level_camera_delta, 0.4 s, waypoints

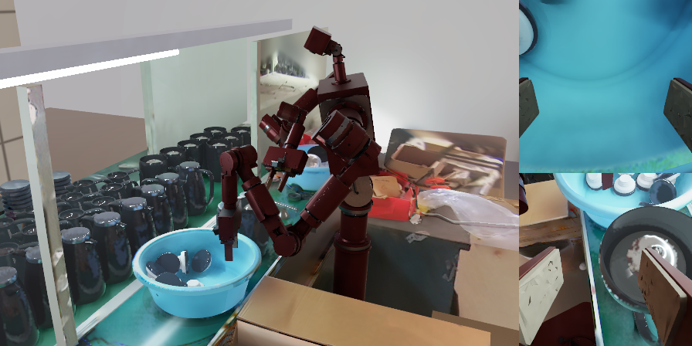R 50 608 1535, -37 69 -62, -82 6 57, 44. L -85 725 1305, 1 100 -2, 13 2 99, 74. Camera 859, 0 34 94, 100 0 0

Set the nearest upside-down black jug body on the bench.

R508485511500500500499 L500500500500500500499
